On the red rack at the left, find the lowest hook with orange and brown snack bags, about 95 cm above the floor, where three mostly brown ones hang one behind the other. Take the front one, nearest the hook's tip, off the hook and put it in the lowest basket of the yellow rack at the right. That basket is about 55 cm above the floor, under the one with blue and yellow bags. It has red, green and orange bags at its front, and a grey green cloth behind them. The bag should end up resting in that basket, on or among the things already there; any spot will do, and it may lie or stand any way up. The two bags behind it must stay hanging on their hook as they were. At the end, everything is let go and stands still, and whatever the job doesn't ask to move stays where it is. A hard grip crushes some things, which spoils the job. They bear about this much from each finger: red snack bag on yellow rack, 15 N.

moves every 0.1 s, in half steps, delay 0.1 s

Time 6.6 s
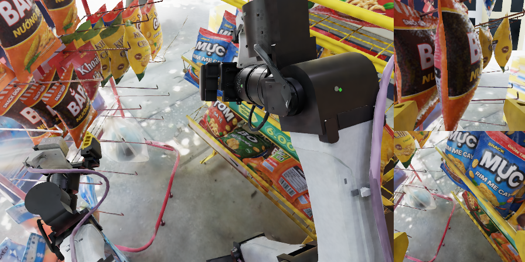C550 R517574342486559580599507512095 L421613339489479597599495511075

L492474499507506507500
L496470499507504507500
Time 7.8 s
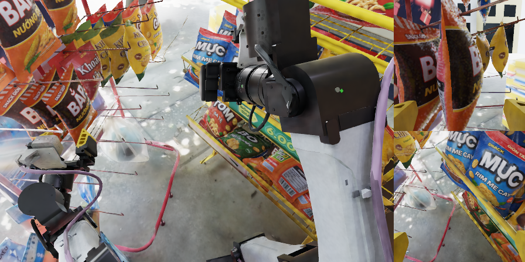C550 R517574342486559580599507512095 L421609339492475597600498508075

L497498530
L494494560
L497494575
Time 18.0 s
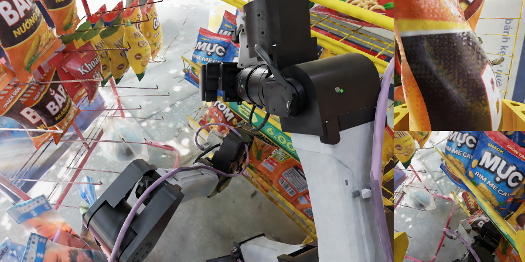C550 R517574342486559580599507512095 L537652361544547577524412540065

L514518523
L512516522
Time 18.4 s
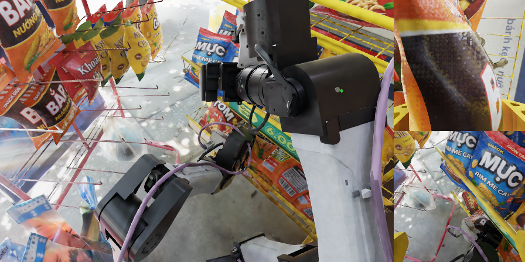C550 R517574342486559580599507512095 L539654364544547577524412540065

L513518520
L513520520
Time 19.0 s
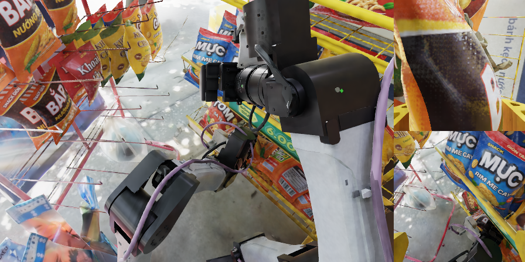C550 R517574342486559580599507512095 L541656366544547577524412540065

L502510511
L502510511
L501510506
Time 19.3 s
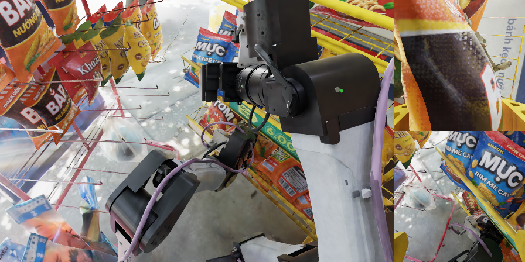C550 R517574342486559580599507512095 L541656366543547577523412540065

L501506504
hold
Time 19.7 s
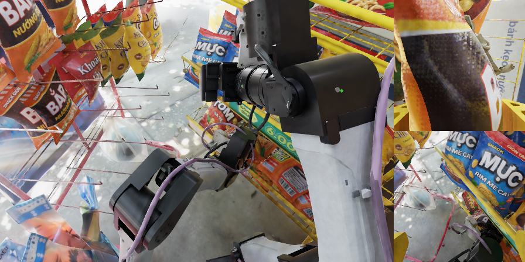C550 R517574342486559580599507512095 L541657367542547578522412541065

hold
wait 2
L500500500500502500514
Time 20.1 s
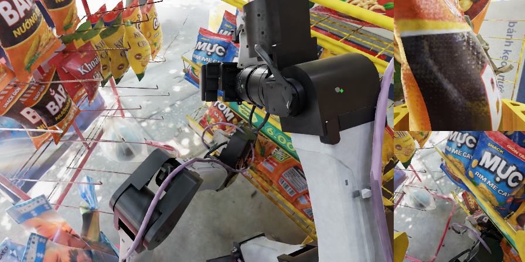C550 R517574342486559580599507512095 L541657367542546578522411541065

L500502500500502500508
hold
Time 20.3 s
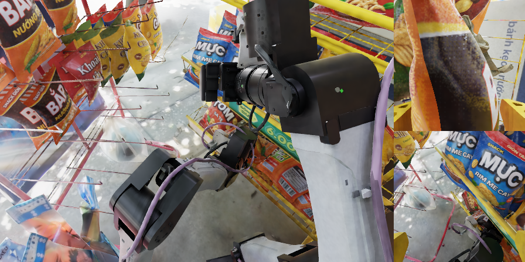C550 R517574342486559580599507512095 L541657367542546578522411541076

hold
hold
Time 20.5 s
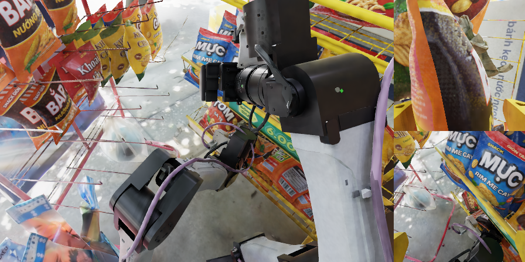C550 R517574342486559580599507512095 L541657367542546578522411541074

hold
hold
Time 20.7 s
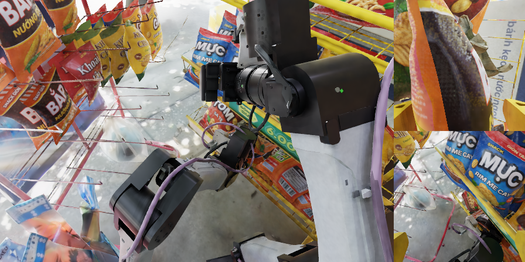C550 R517574342486559580599507512095 L541657367543546578522411541074

L492498488
L486494475
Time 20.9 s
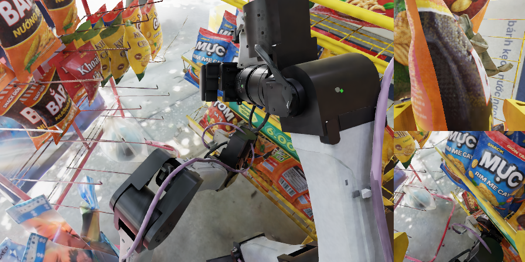C550 R517574342486559580599507512095 L542657367543546578522411541074

L473482455
L462466437
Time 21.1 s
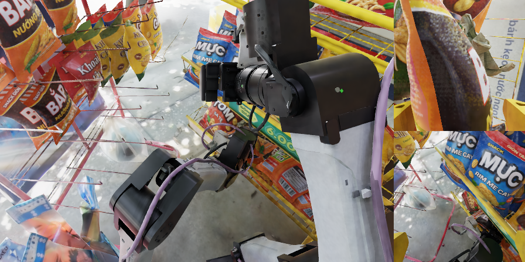C550 R517574342486559580599507512095 L540658366543547577522412541073

L456454424
L458450424
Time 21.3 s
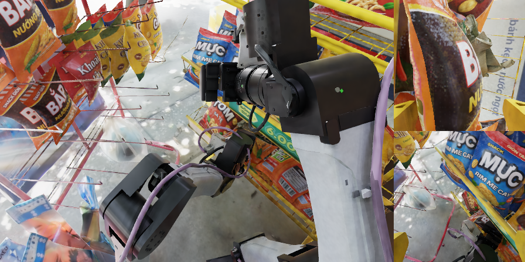C550 R517574342486559580599507512095 L538655360544546577523411540073

L459460432
L466480452497496504500
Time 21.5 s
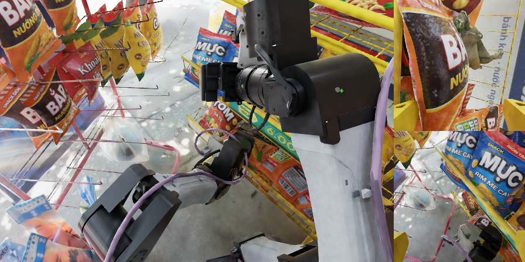C550 R517574342486559580599507512095 L536651356545544577522410539073

L459478442495494505500
L450470426493494505500
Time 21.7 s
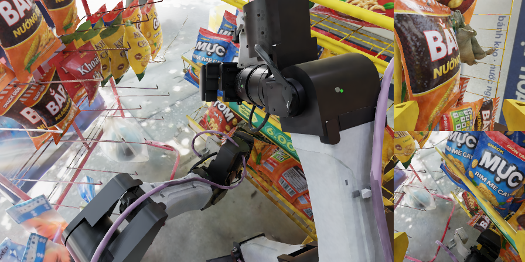C550 R517574342486559580599507512095 L534648353545543578521410538073

L456474436495494505500
L466484462495494503500
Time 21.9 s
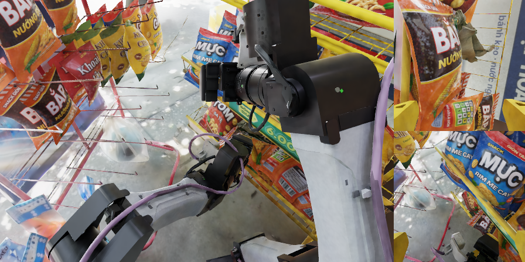C550 R517574342486559580599507512095 L531642346546543578521410537073

L476512486493494505500
L480530488490494509500
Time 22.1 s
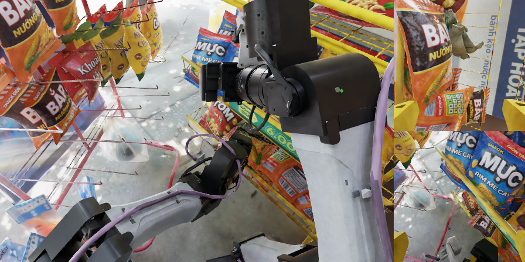C550 R517574342486559580599507512095 L531641346546542578521409537073

L482526489493496507500
L483522491493496507500
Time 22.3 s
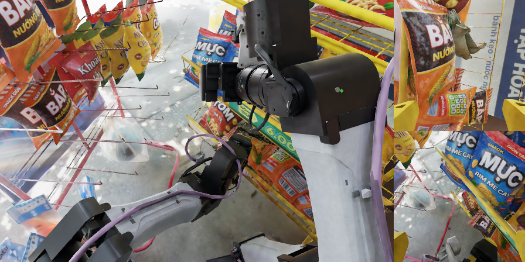C550 R517574342486559580599507512095 L531641346545543578521410538073

L485518491495496505500
L490506496
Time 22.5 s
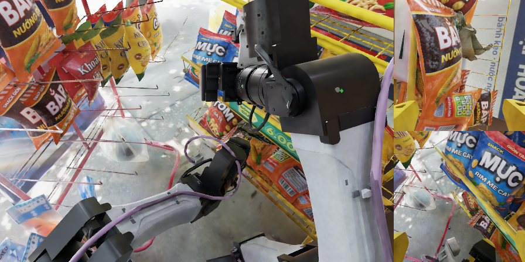C550 R517574342486559580599507512095 L529644345543546577523411540073

L494498497
L498492500
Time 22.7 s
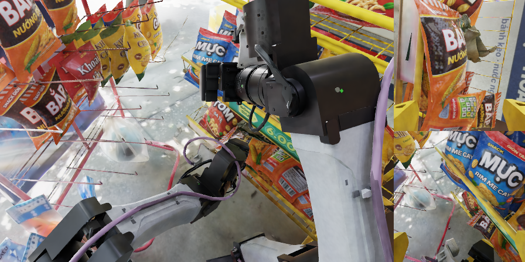C550 R517574342486559580599507512095 L528645345542547577523412541073

L500490500
L502492500
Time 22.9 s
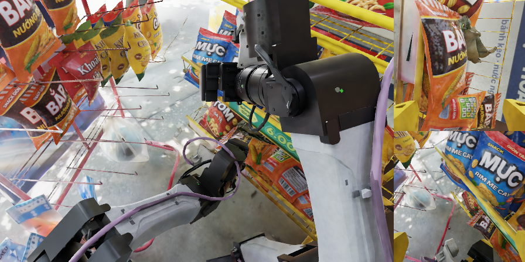C550 R517574342486559580599507512095 L528645344542547578523412541073

L502496500
hold
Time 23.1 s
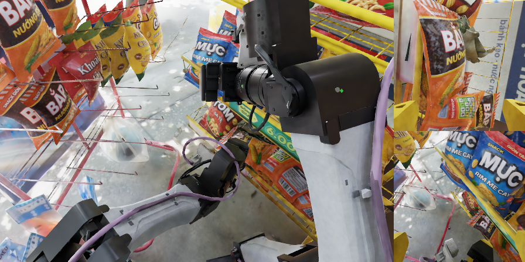C550 R517574342486559580599507512095 L528644344542547578523412541073

hold
hold
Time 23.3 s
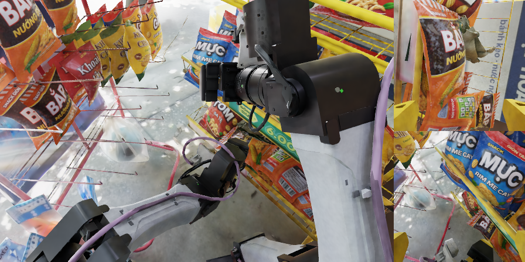C550 R517574342486559580599507512095 L528644344542547578523412541073

hold
hold
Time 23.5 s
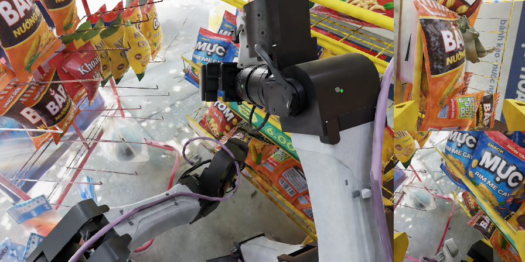C550 R517574342486559580599507512095 L528644344542547578523412541073

hold
hold
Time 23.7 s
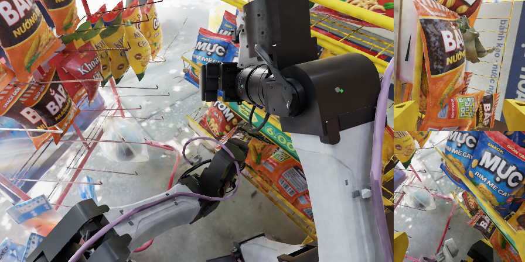C550 R517574342486559580599507512095 L528644344542547578523412541073

hold
hold
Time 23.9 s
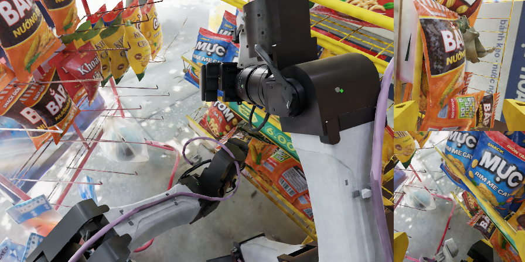C550 R517574342486559580599507512095 L528644344542547578523412541073

hold
hold
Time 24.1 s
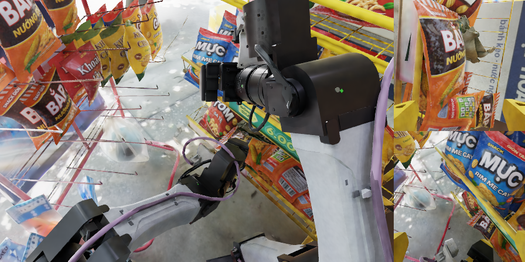C550 R517574342486559580599507512095 L528644344542547578523412541073

done
